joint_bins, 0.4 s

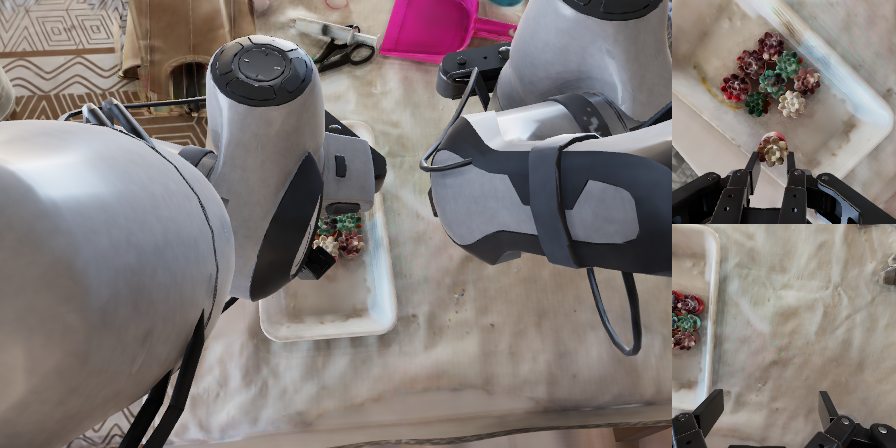R joints 4 -16 12 -165 7 149 1, 336 -212 121, 0 0 -100, 14 -99 0, 88. L joints 70 -16 -117 -149 -31 152 27, 324 13 67, 0 0 -100, -73 -68 0, 29. Camera 17 -6 849, 40 -5 -92, -8 -100 2

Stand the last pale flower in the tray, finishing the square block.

128 128 128 128 128 128 128 255 128 128 128 128 128 128 128 51
